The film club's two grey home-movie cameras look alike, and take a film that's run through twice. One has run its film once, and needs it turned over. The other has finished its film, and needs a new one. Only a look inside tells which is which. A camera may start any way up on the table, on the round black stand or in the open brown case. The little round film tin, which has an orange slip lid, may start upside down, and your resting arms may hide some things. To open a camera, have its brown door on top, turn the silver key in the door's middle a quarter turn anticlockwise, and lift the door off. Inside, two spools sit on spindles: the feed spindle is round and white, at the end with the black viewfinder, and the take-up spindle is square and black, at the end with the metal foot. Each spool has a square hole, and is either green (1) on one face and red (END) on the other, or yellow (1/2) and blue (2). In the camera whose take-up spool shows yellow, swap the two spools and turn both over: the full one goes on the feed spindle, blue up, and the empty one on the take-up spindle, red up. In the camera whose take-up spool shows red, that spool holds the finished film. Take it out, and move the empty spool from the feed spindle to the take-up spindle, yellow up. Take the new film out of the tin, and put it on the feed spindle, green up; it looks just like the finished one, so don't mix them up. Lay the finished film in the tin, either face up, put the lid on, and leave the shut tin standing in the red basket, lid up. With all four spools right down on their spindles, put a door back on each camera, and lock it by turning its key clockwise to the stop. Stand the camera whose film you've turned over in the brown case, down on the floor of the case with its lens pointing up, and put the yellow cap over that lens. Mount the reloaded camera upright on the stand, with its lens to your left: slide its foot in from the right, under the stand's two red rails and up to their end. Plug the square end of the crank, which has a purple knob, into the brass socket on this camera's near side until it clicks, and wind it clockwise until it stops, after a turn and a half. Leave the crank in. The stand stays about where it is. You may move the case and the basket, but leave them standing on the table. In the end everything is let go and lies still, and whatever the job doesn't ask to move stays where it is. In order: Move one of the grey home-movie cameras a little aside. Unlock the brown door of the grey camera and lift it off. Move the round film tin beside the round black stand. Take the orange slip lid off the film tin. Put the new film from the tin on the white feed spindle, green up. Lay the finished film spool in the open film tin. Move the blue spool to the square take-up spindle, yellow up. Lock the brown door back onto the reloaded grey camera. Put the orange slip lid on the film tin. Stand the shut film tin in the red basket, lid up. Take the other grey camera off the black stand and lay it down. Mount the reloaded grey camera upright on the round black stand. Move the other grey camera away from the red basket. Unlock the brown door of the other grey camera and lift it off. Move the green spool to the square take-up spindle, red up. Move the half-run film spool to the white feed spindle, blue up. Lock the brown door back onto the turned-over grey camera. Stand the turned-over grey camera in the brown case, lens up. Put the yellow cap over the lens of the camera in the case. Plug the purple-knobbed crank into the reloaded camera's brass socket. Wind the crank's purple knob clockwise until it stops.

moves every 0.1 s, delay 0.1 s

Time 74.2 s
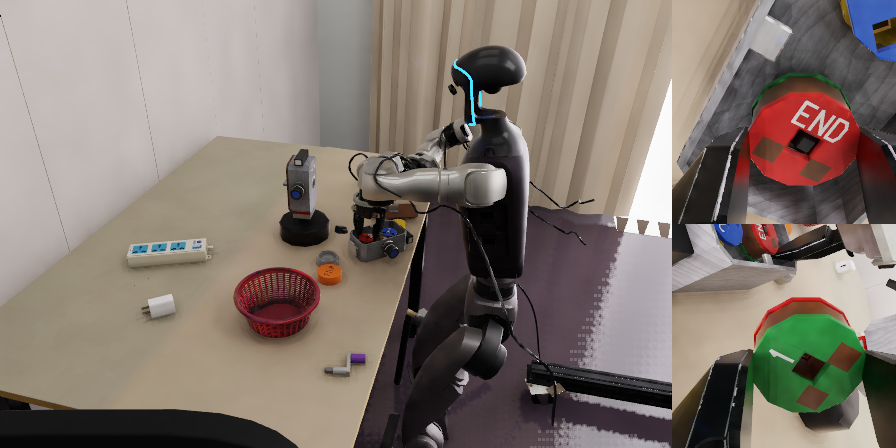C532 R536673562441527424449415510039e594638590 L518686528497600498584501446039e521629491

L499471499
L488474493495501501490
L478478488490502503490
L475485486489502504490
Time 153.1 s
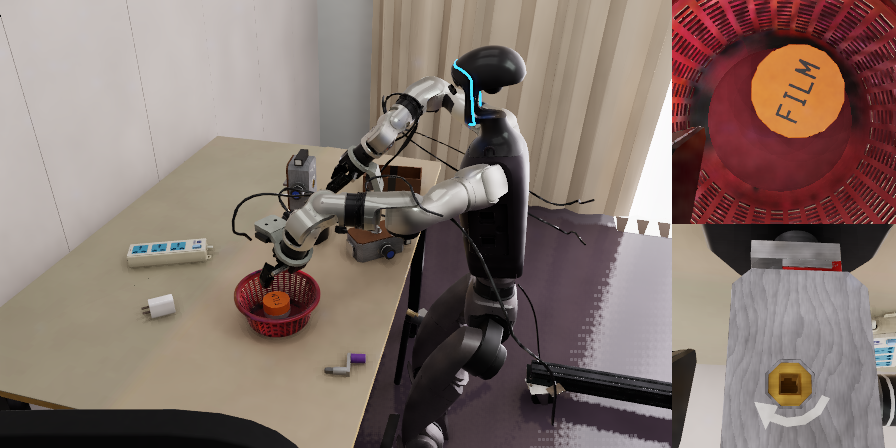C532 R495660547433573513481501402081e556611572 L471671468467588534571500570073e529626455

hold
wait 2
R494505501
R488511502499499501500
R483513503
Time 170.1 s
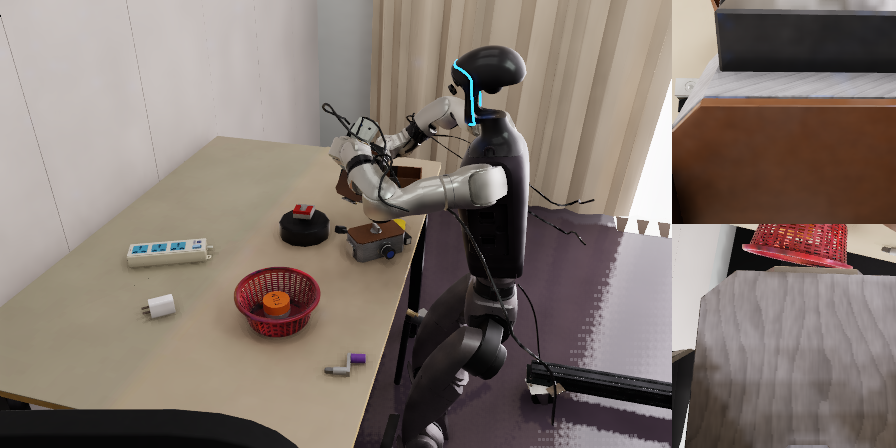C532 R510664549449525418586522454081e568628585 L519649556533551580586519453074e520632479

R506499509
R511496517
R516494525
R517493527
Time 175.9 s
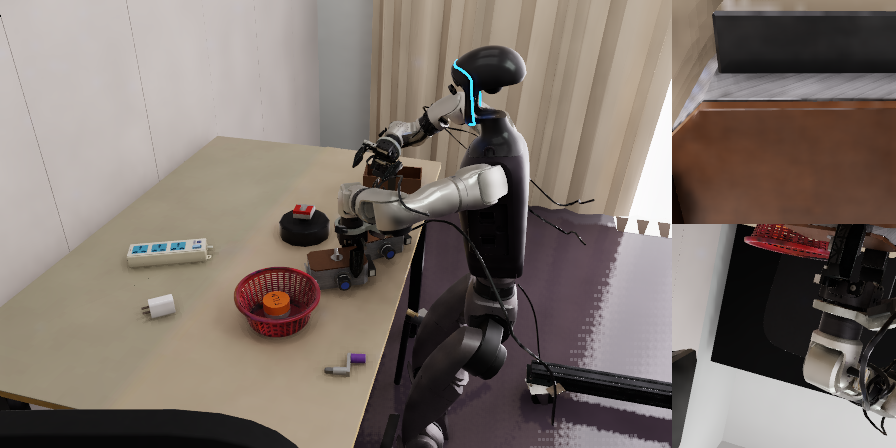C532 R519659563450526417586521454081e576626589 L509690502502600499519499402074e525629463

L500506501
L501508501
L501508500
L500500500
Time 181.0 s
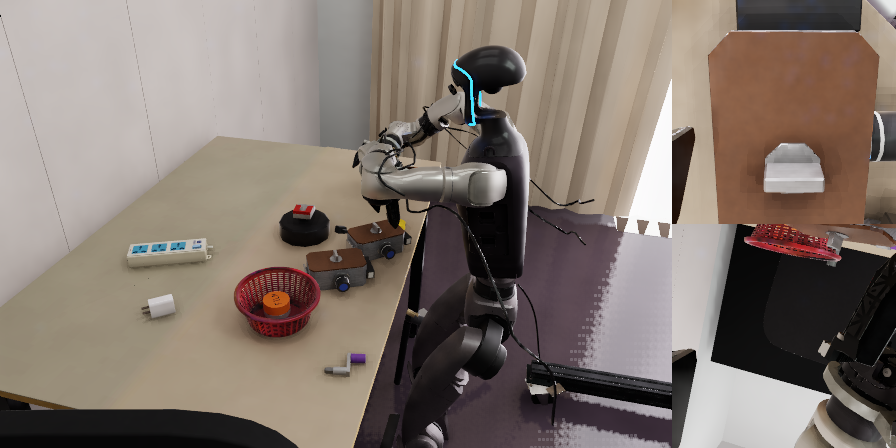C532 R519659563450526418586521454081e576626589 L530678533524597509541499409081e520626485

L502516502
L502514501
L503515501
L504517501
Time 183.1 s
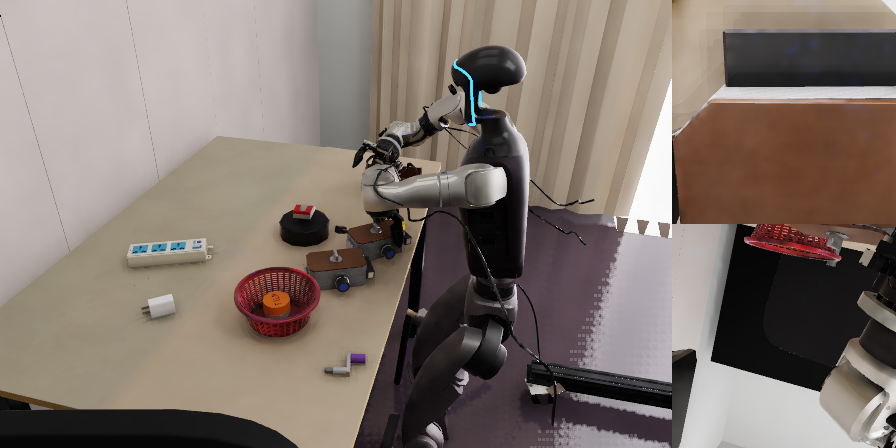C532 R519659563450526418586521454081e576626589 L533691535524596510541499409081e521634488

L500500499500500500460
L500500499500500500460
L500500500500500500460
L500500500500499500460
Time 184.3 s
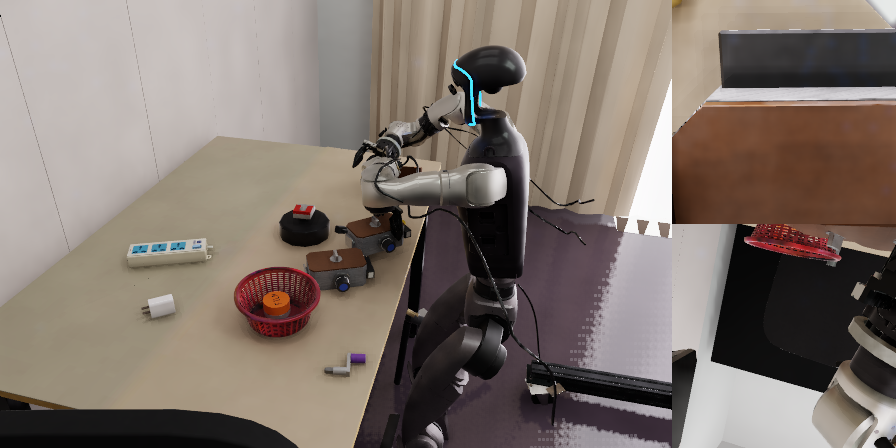C532 R519659563450526418586521454081e576626589 L532682535525596510543498410074e520629487

R500500499492503495500 L498453510503495492490
R500499499488504493500 L497453511503494491490
R500498498491502495500 L498467509503496494490
R501497499490503495500 L498466509504494492490
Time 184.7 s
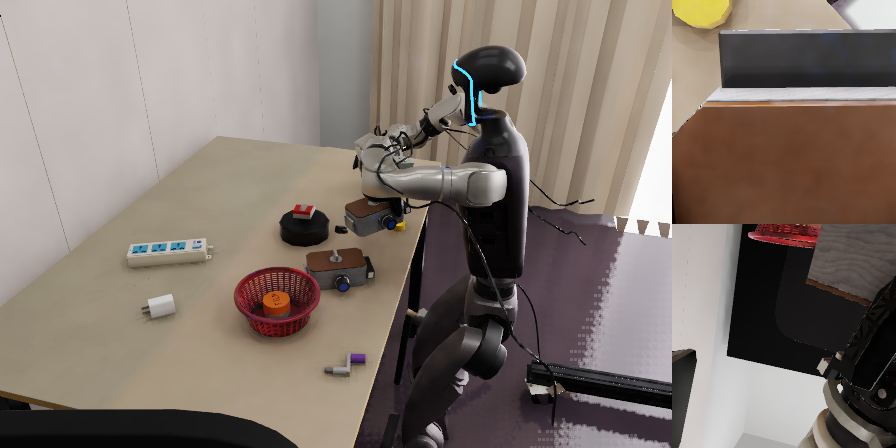C532 R520660563448521417585511449081e577627589 L532669538533593514548496412074e520624487

R502497497488503493500 L497462509504492489490
R502498497489503493500 L496463509504492490490
R503497496487504492500 L497464509505491488490
R506497495485504491500 L498464508505489485490
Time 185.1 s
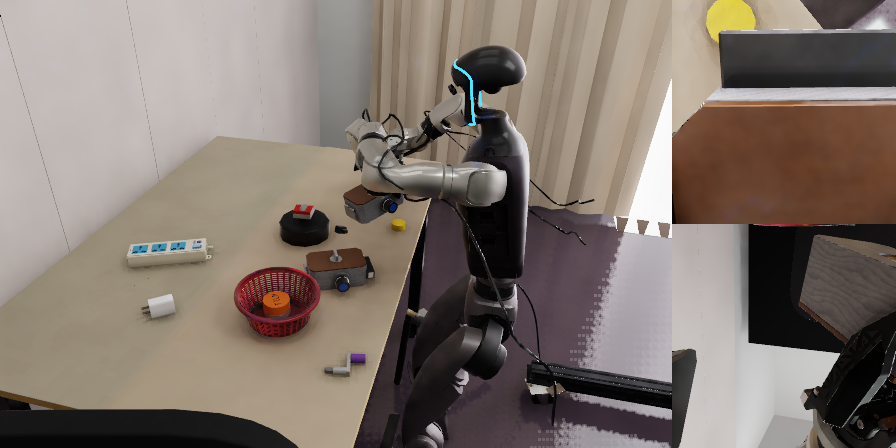C532 R520659562446515417584498446081e578627589 L531660540543588520556491417074e521621487

R509496492483504488500 L497462509506487482490e503485499
R511496489482503488500 L498463508506486481490e503485498
R515495486482502487500 L498468507506486481490
R517496484482502487500 L499473507506486481490
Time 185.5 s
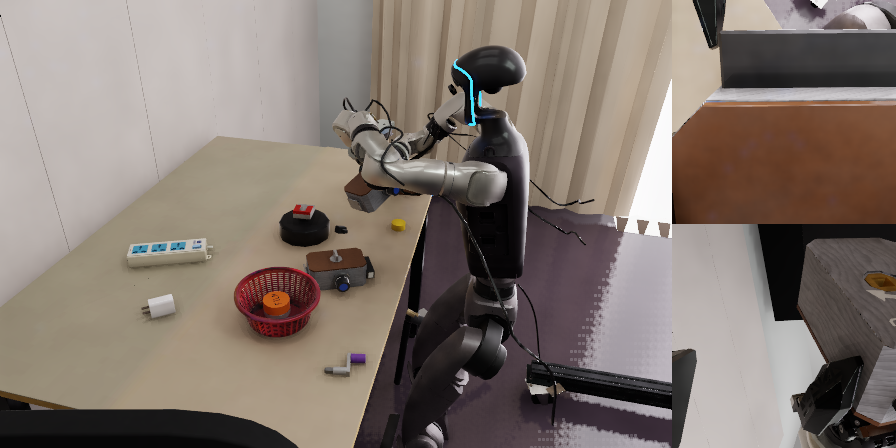C532 R523658560444507417580479444081e581626590 L530650542554578530565484426074e521618487

R522496481483501486500 L499474508506487481490
R525496477483499485500 L499476507506487481490
R529495474484497485500 L500480507506487482490
R528496474486496487500 L501483506506489484490
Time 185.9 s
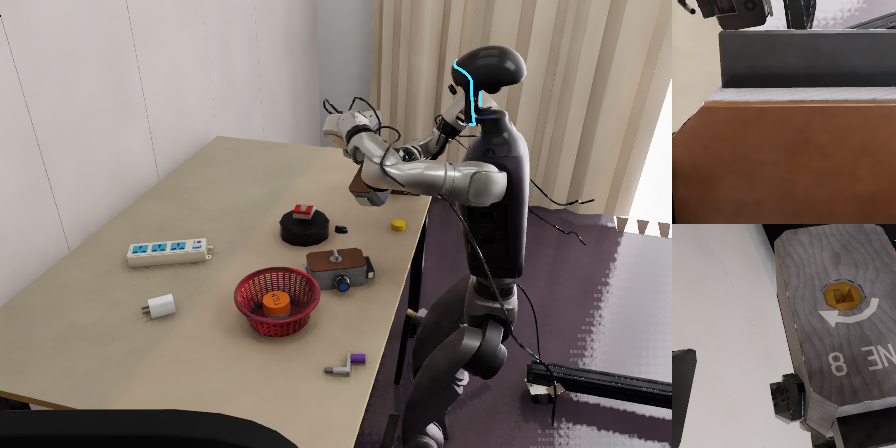C532 R532656553444499417573454450081e586624591 L529644544564562546573470439074e521619485

R526497477489496489500 L501485505506491486490
R517499484494497493500 L500486505506491485490
R510500491497498496500 L500486505506489483490
R504502495 L500489505507487482490
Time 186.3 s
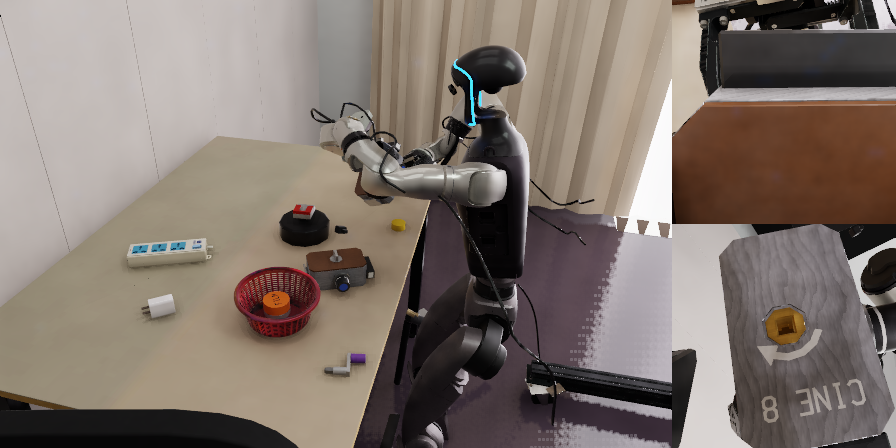C532 R537655548445496417570443456081e590622591 L528642546566549557575459448074e520623483

R503501497 L501490505508487481490
R503502497 L502493505508488481490
R503502497 L503494506508489481490e501515488
R500501494 L503492505507493488490
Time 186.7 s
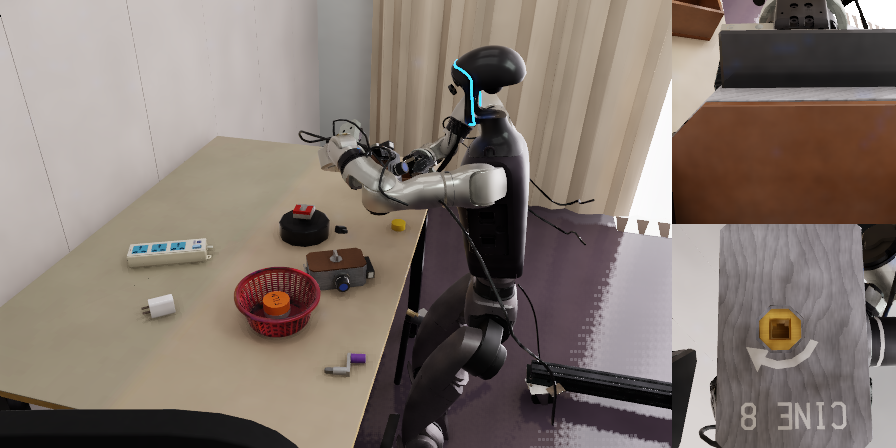C532 R537655548445497417570443457081e590623591 L527645547563532571573444460074e520628479

R498500492 L503489503506498495490
R496499491 L504489503505501499490
R496499492 L503490501504502499490
R495498492 L503489501504502499490
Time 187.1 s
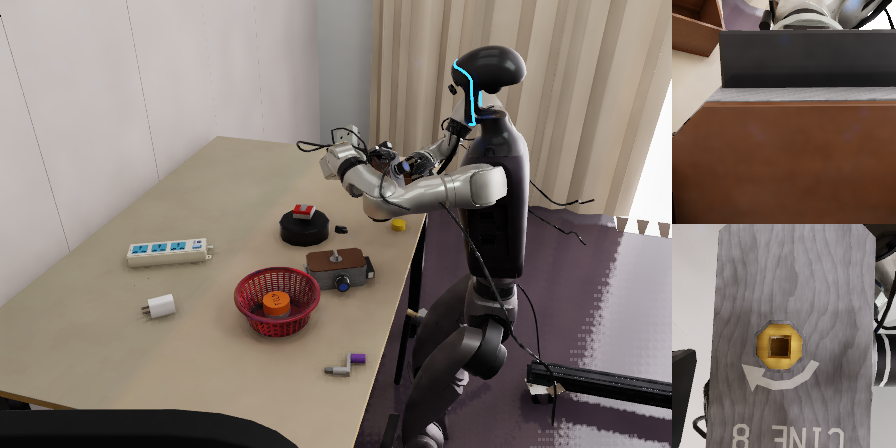C532 R537656546445497416569441457081e589623591 L527644547562528573572442462074e520630478

R495497492 L503489501504502499490
R496497494 L502491501503501500490
R498497496 L501493501
R499497498 L501495501
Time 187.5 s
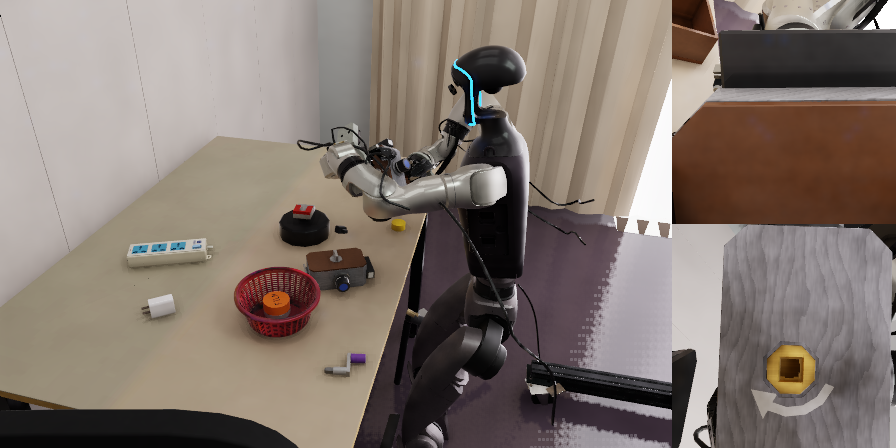C532 R536656544445497417569441457081e588623591 L527643548563526573571442460074e520630478

R499497498 L501497501
R499497498
R499498498
R500498499
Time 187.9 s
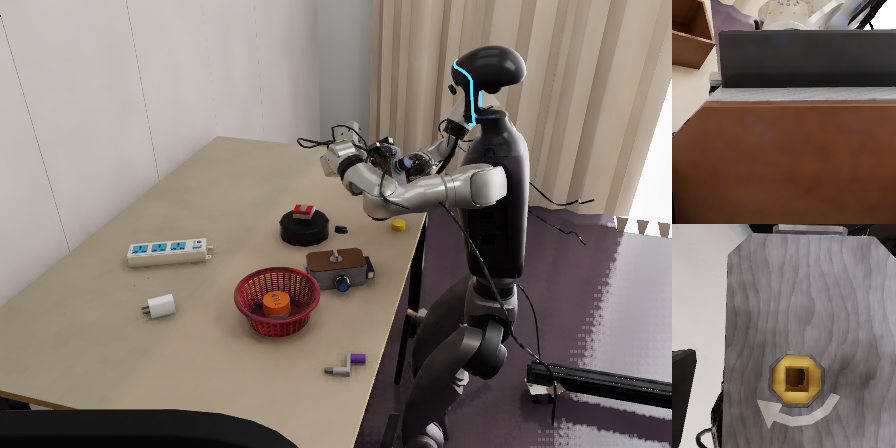C532 R535655544445497416569442457081e587623591 L528642548563525573571443459074e520630478

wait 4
R499501497500498500500
R498503494500497500500
R497503490500496500500
R497502489501497500500
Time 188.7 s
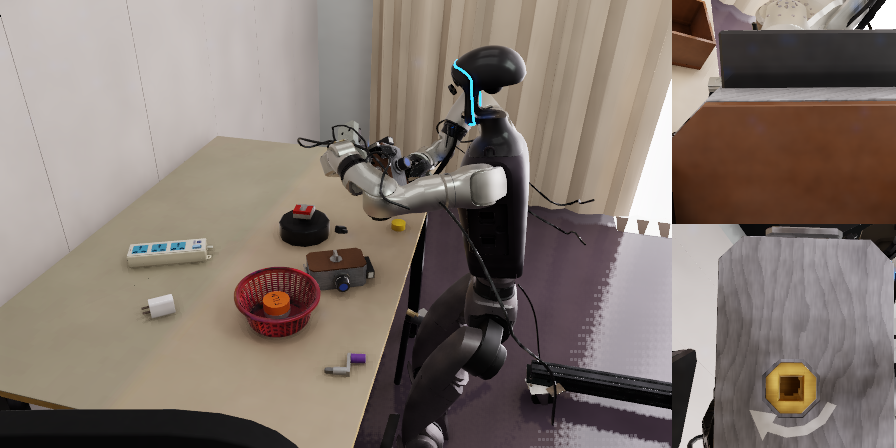C532 R535655541448496415571442460081e586624591 L528642548563525574571443459074e520630478

R495501489
R494500489
R493500487
R493500488
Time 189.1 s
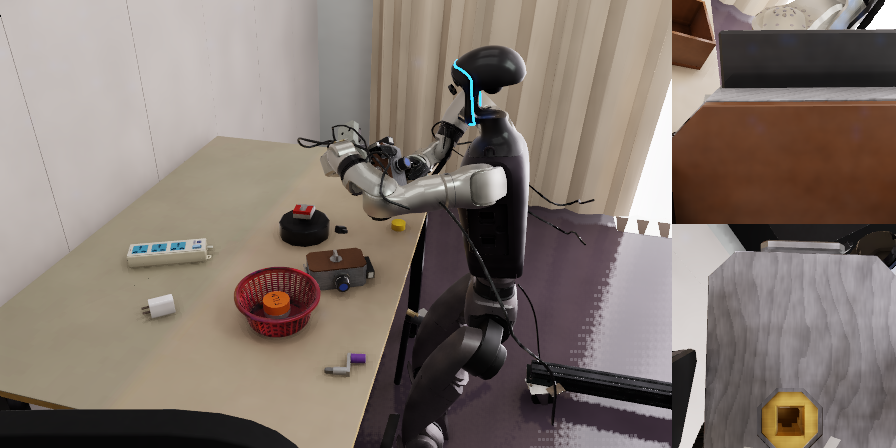C532 R533655538449497414572443460081e583625590 L528642548563525574571443459074e520630478

R494500489
R495499492
R495499492
R495499492
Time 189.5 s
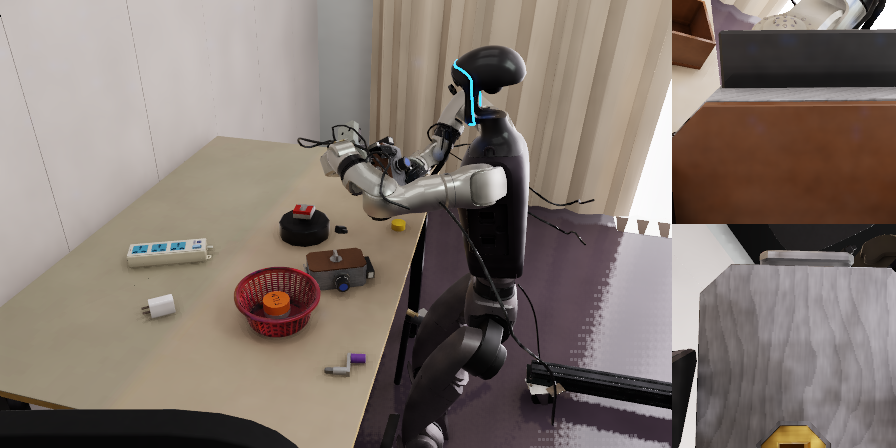C532 R531655535449497414571443460081e581626590 L528642548563525573571443459074e520630478

R495499491
R496499494
R498500496
R499500498
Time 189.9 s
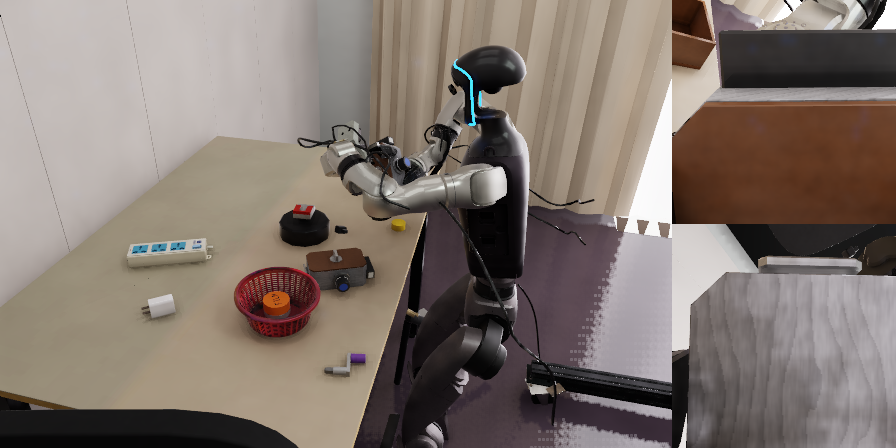C532 R530655533449497414571442460081e579626590 L528642548563525573571443459074e520630478

hold
hold
hold
R500500499499500500460
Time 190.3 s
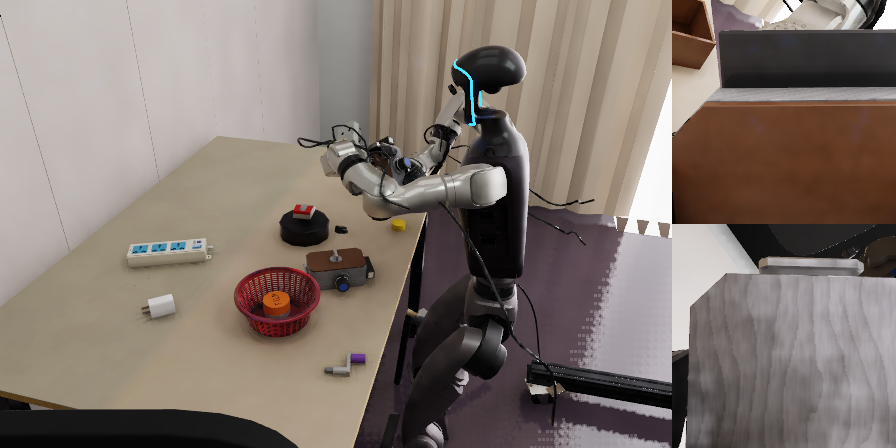C532 R530655532449497414571443460081e579626589 L528642548563525573571443459074e520630478

R500500500499500500460
R500500500500500500460
R500500500500500500460
R500500500500500500460
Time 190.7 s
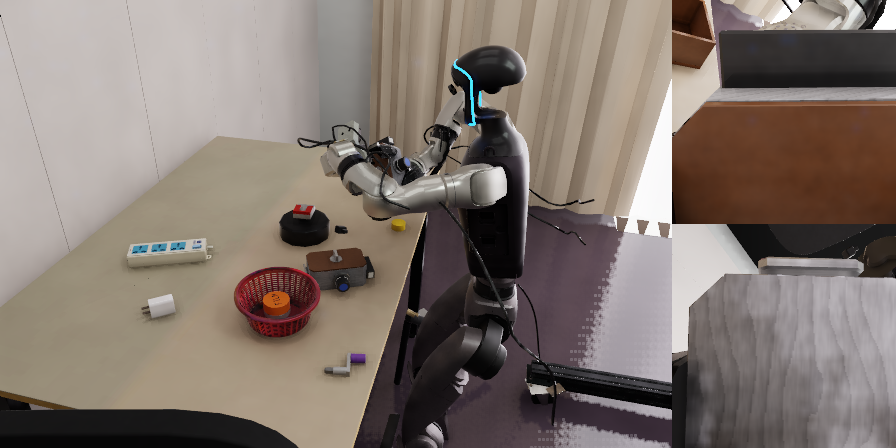C532 R530655532449497414571443460074e579626589 L528642548563525573571443459074e520630478

hold
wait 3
L500500500500500500514
L500500500500500500509
L500501500500500500508
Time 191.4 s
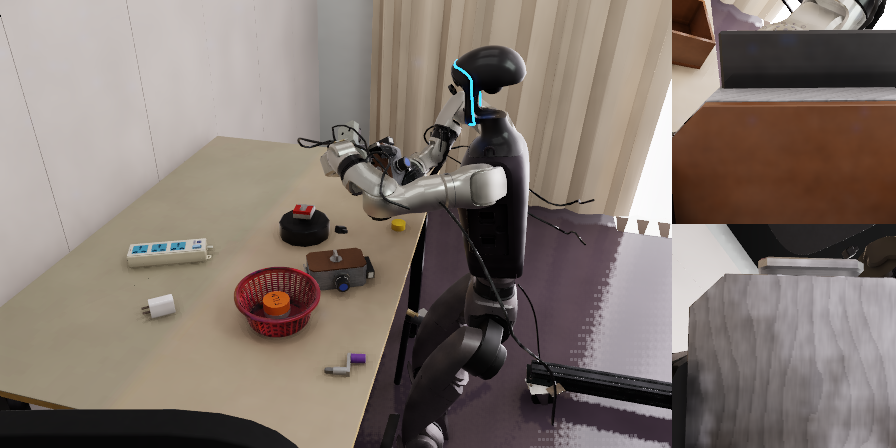C532 R530656532449497414571442460074e579626589 L528641548563524574571443458081e520630478

L499504499
L499504499
L499504499
L497503496
L494502494
L485498484
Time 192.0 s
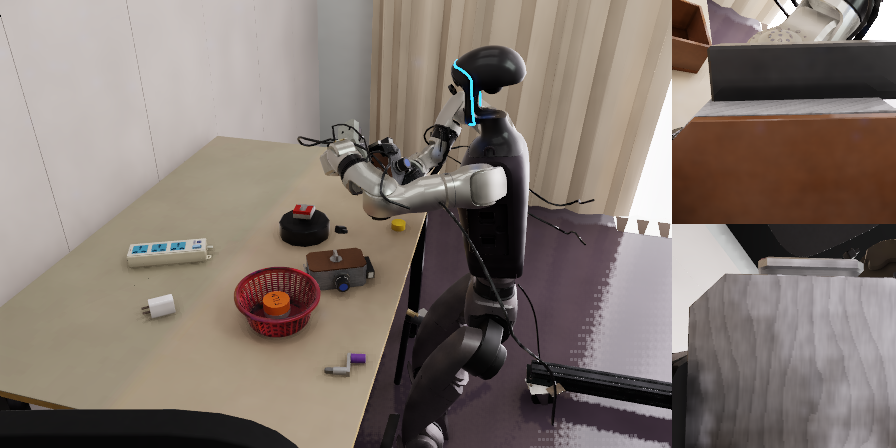C532 R530656532449497414571442460074e579626589 L527641547564524573571443458081e521629477

L477494475
L481495480
L482496480
L480495477
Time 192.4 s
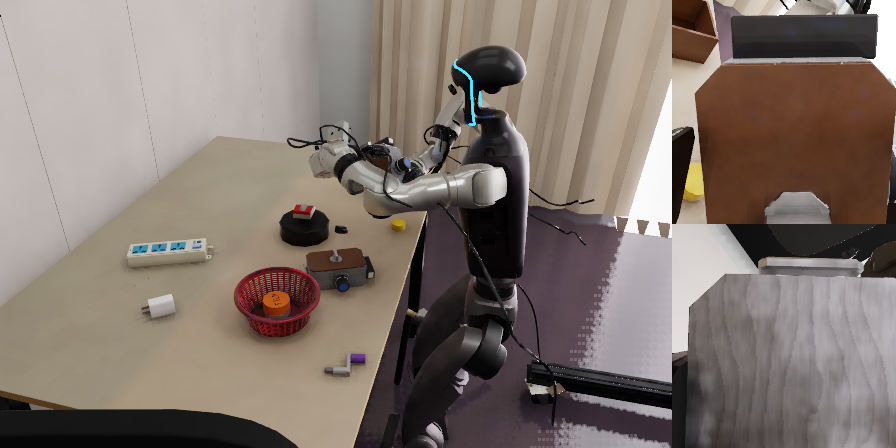C532 R530655532449497414571442460074e579626589 L522639540564524573570443457082e521627474

R493501508503503498490 L478496480500491503500
R486503516506507497490 L483500487500484505500
R476505524509511495490 L487503493501481505500
R470508529511514494490 L489502497502481505500
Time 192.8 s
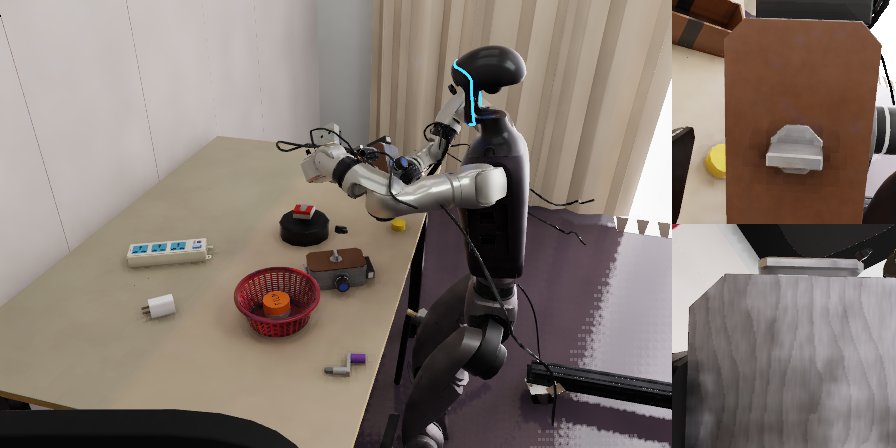C532 R527656536445503417568444453074e580624590 L514638534551527582579446469082e523626469

R477506523509511495490 L491501499501486504500
R475507523510513495490 L486502497501484505500
R472508523512515494490 L479504495501482506500
R465508527514518494490 L470507491501478506500
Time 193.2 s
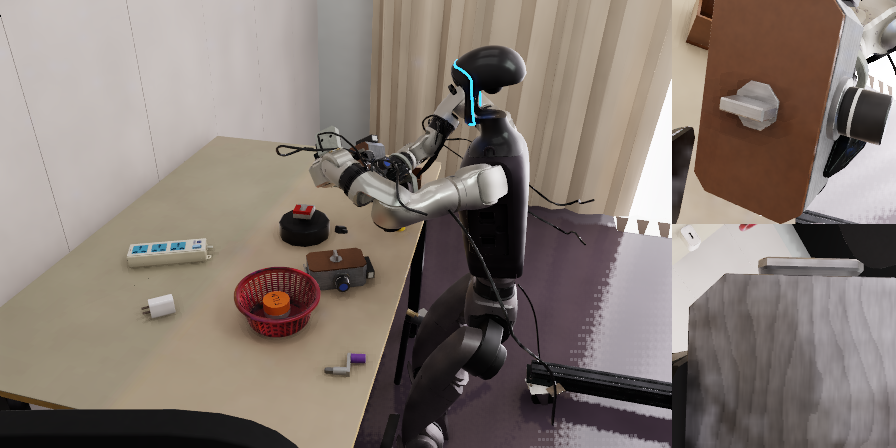C532 R518659544434518427556447436074e579621589 L509640533531530590586451486082e525627462

R465508526514517494490 L466507490501477506500
R467507524513517495490 L462509488501478506500
R469505523513517496490 L459509487500479506500
R476502518510513498490 L467507490500484505500
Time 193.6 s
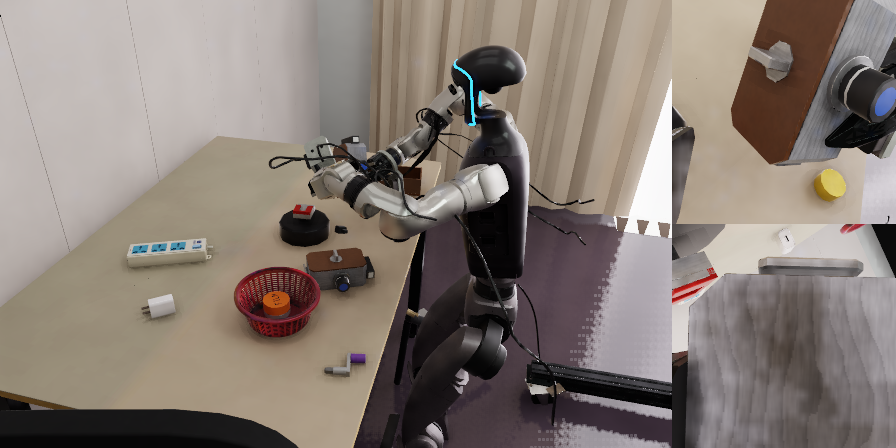C532 R508663551424533445539455419074e576619588 L498643530507530595590457507082e527629458

R478500515509511498490 L465509488499484505500
R478499515510512499490e493500497 L463511486499483504500
R477498515510513499490e493500497 L460511485499483504500
R474495515512514500490 L474508489499489503500
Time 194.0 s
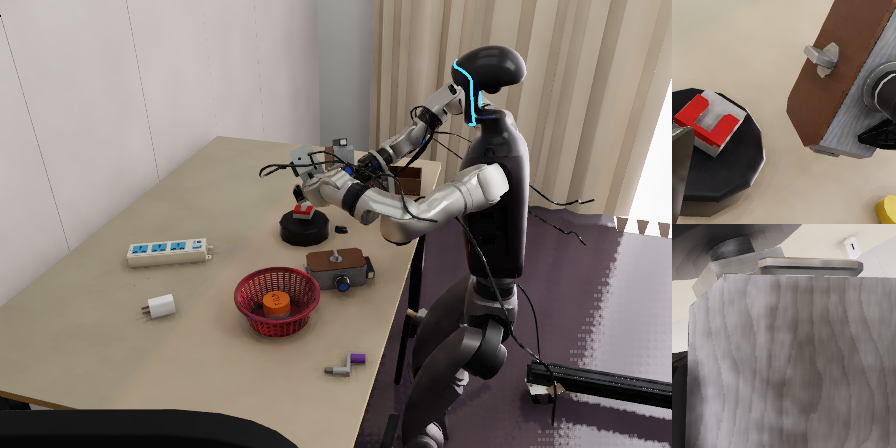C532 R502665556419542460525463411074e572619586 L486646526487531594589462525082e528631458

R471495514514515499490 L487505494499494502500
R470493514515518499490 L495504496
R470491514515519500490 L497503497
R472490511515519500490 L498503498
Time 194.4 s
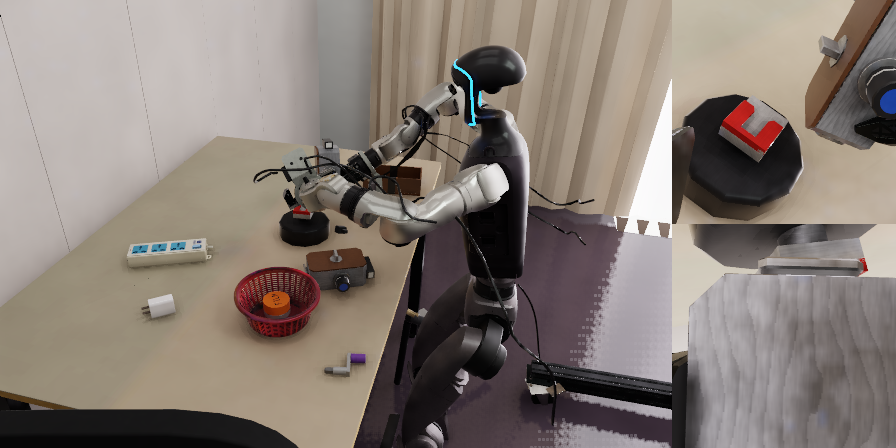C532 R494667559416551482508479403074e567618583 L483647525483530594589463528082e527631458

R474489509515519500490 L498503498
R481488507510514501490 L498502498
R483487506509512502490
R484487505508511503490
